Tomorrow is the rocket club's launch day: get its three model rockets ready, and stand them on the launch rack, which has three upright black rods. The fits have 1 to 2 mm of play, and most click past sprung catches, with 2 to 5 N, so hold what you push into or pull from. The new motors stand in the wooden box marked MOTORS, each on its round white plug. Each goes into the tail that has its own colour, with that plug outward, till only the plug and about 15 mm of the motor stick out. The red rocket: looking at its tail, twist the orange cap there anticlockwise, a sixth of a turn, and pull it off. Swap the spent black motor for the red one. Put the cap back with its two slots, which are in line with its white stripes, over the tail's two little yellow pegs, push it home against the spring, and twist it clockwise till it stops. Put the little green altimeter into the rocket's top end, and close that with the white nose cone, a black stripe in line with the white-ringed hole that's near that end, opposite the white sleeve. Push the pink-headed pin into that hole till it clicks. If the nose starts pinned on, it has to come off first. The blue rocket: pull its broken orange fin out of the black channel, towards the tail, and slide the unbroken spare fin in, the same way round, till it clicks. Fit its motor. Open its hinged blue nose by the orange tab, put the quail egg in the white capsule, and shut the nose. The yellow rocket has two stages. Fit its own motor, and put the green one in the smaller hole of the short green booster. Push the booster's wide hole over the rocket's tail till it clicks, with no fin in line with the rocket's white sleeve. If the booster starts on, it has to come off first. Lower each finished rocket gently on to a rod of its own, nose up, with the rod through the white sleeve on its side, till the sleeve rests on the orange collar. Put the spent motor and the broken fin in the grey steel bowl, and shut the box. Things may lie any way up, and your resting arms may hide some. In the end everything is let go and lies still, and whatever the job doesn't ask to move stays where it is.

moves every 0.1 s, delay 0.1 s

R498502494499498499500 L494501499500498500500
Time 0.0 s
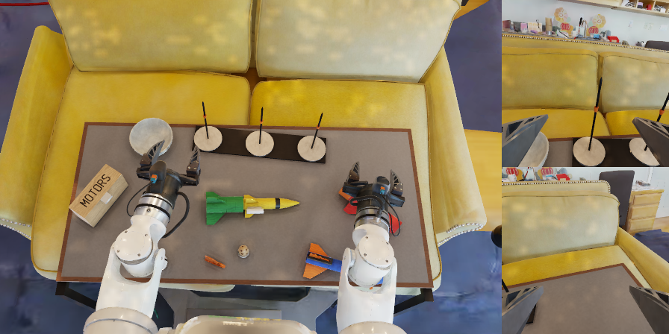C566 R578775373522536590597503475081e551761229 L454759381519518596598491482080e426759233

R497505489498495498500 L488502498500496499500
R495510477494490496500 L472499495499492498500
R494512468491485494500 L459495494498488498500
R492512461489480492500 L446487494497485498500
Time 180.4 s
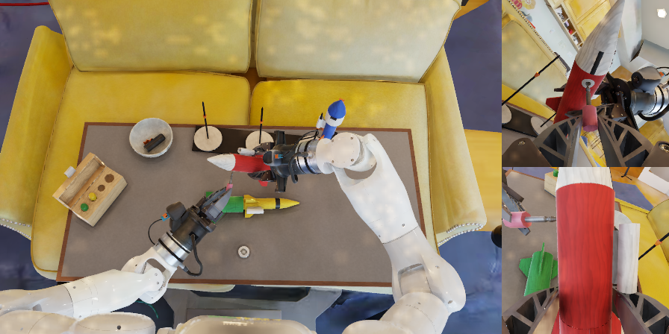C566 R498773373426565518498471596042e587738290 L486767355566481572539426445012e385729271

hold
hold
hold
hold
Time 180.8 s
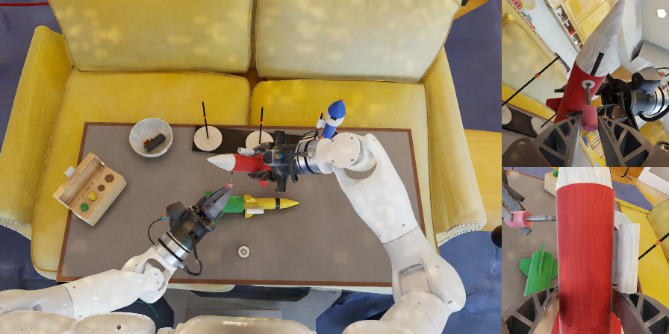C566 R498773373426565518498471596042e587738290 L486767356566481573539426445012e385729271

hold
hold
L499501500
L499501500501502501490
L500500502
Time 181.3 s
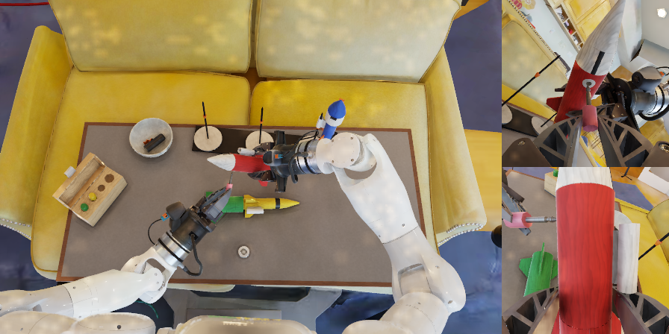C566 R498773373426565518498471596042e587738290 L486767355567481572539426445012e385729271

L499498505
L500496505
L501496505
L501495506
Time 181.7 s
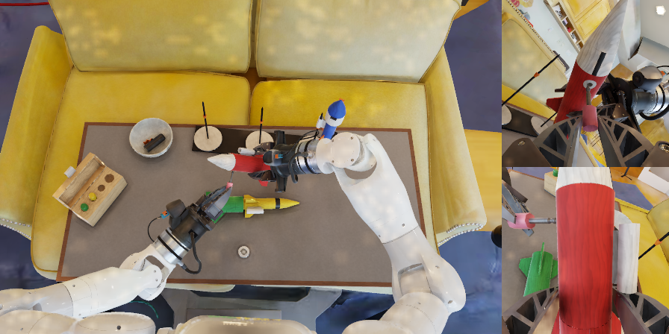C566 R498773373426565518498471596042e587738290 L486767356567481571539427444012e385729271

L502493508
R499501498 L501494506e501503497
R498501496 L501493507e501504496
R498502495 L501492508
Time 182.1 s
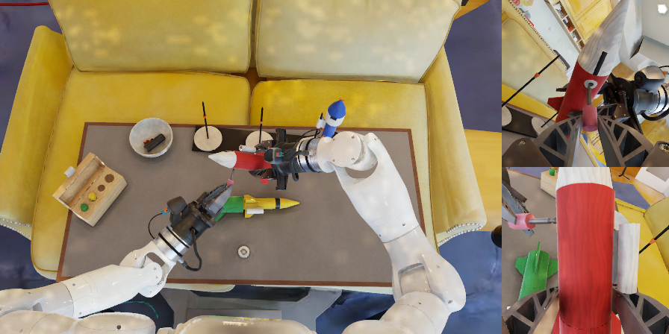C566 R499772374427565520500470595042e587738290 L486767358568482571539427444012e386729271

R497502494 L500500500500500500490
R497503492 L500500500
R497503493
R497502494 L500498502
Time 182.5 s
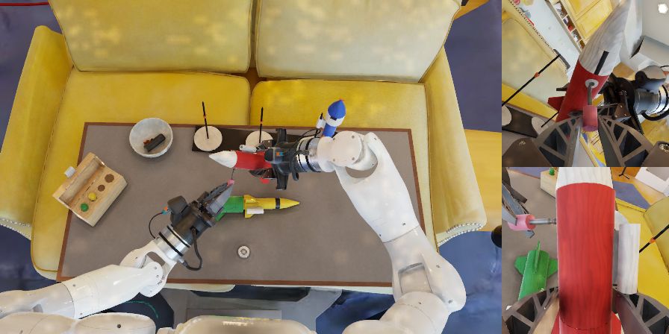C566 R499772374427565520500470596042e587738290 L487767358568482571539427444012e386730270

R497503494 L500498502
R497503495 L500498502
R497502495 L500498500
R498502495 L499499499
R498502495 L499500497
R498502496 L499501497
R498502497 L499500498
R499501498
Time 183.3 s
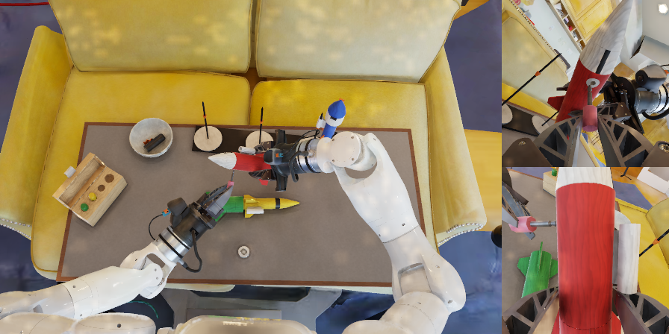C566 R499773373426565519499471596042e587738290 L486768357568482571539426445012e386730270

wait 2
L499498500
L499498500
L500498500
hold
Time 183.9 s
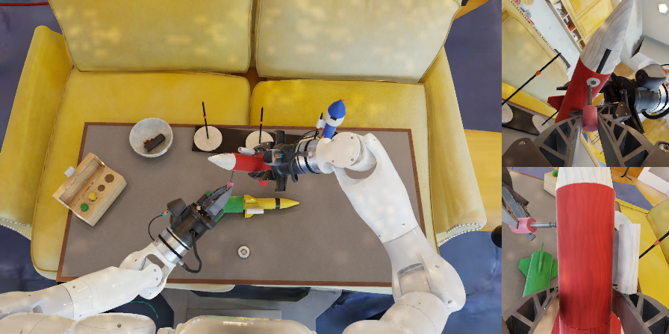C566 R498773373426565518498471596042e587738290 L486768357568482571539427445012e386730270

hold
L498496499
L497494497
L498495498
L499497500
R501499503
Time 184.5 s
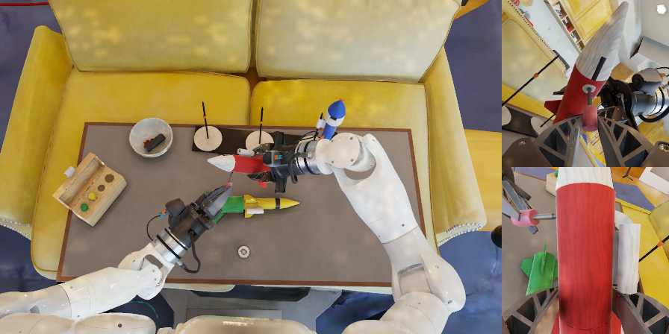C566 R498773372426565517498472596042e587738290 L485766357568482571539427444012e385729269

R501499503
R501499503
R501499502
R501499502
R501499502
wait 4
L500501499499498499490
L500501498499497498490
L501500500
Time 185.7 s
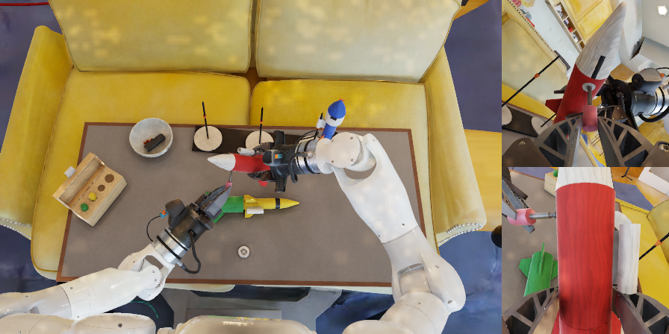C566 R498773373426565518498471596042e587738290 L485766356567482572539426445012e385729269

L501499503
L501498505
L501496506
L501496507
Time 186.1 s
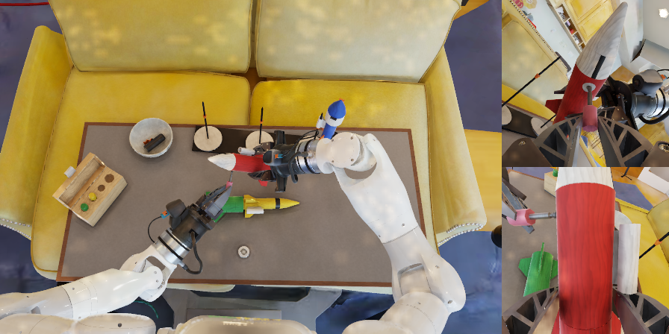C566 R498773373426565518498471596042e587738290 L486766357566482573539426446012e385729269

L501495508
L500496507
L500496506
L501495507e501503497
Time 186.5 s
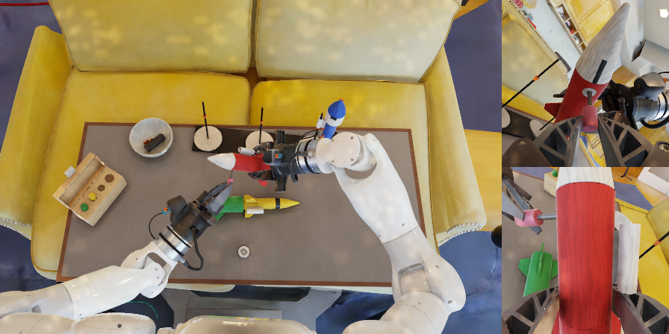C566 R498773373426565518499471596042e587738290 L486765359566482573539425446012e385729270

L501495507e501503497
L500496507
L501496507
L501496507
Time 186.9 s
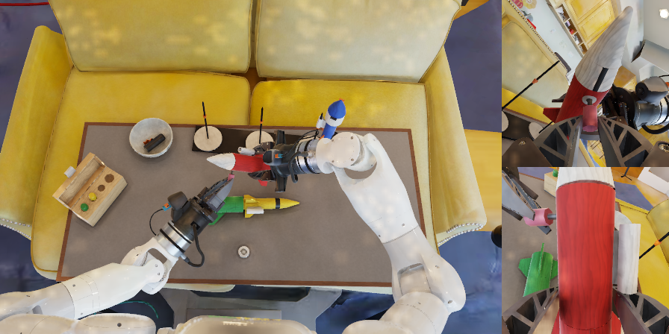C566 R498773373426565518498471596042e587738290 L487764361566482573539425446012e386730270

L501496507
L501495508
L501496507
L501495507
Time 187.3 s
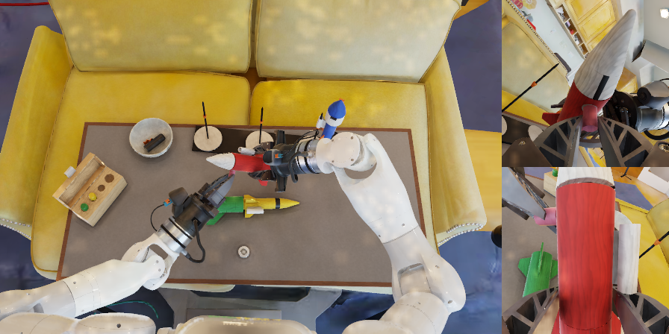C566 R499773373426565519499471596042e587738290 L487763363566482573539425446012e386730270

L501494508
R499500498 L500493508
R498501496 L500500500500500500490
R498501495 L500500500
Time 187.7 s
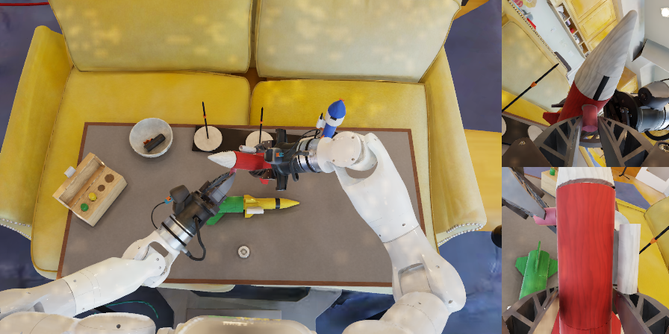C566 R499773374427565520500470596042e587738290 L488762364567482573539425446012e386730271

R498501495
R497501496
R497501496
R499500498 L500499501500500500516
R500500500500500500490 L500499501500500500516
L497501498500499500512
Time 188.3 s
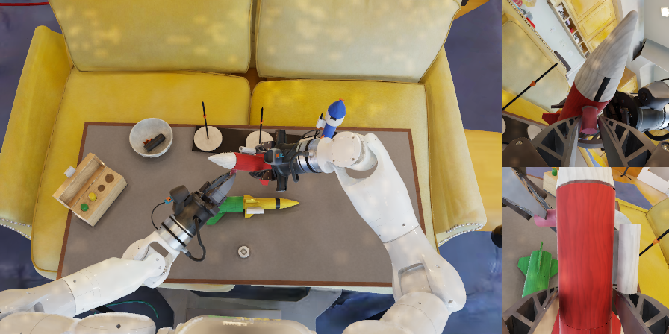C566 R499773373427565518498471596042e587738290 L488762364567482572539425446020e386730271

R501498504 L495504493
R501498503 L491507485
R501498503 L489509481
R496497503499501501490 L487506487505501502500
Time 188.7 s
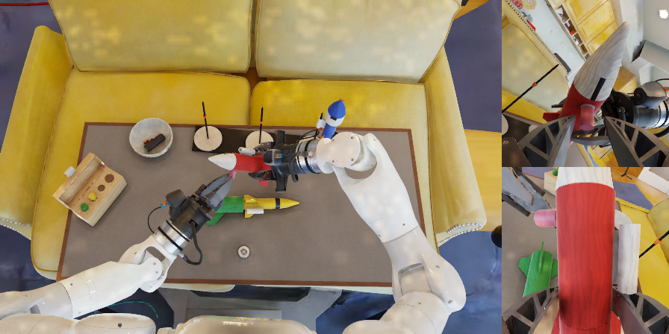C566 R499773373427565519499471596042e586738290 L485763360566482573539426446026e385729269

R490495502497501501490 L487501494511501503500
R479491500491502503490 L483496512517500504523
R471490499485503505490 L483492524520499505523
R468490499484503505490 L481491531518498506521
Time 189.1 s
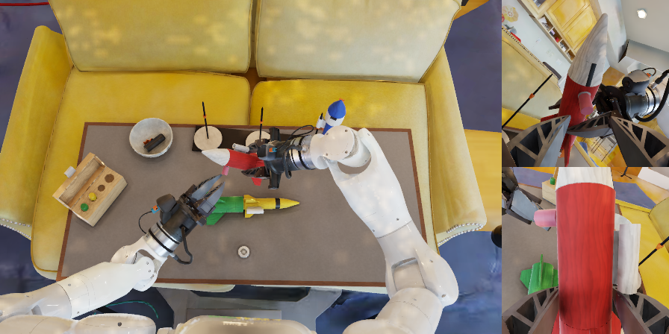C566 R493771373425564514502481598042e583738294 L480761361568470567540438432042e386731269

R469489500484504505490 L482494528514499505511e513517507
R477491500489503504490 L486497520509499504506e510513503
R485494500494501502490 L488500513505498502500
R493498500 L495502504
